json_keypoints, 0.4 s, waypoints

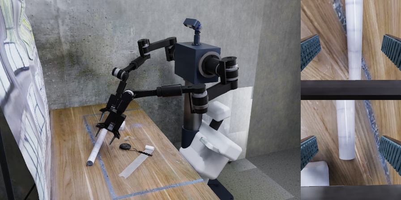R 628 -59 72, 43 5 -90, 85 -36 38, 84. L 699 186 80, 46 -19 -87, 79 -36 50, 84. Camera 932 1684 880, -31 -88 -34, -94 34 0
{"right": {"points": [576.0, -65.7, 180.6, 583.2, -40.2, 52.4, 671.9, -78.1, 92.4]}, "left": {"points": [642.9, 209.2, 184.1, 739.6, 167.6, 106.4, 657.5, 205.4, 54.1]}}

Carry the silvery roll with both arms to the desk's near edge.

{"right": {"points": [575.9, -65.7, 180.5, 583.1, -40.3, 52.4, 671.8, -78.1, 92.4]}, "left": {"points": [645.6, 190.9, 171.6, 744.7, 149.7, 96.6, 662.5, 183.9, 42.0]}}
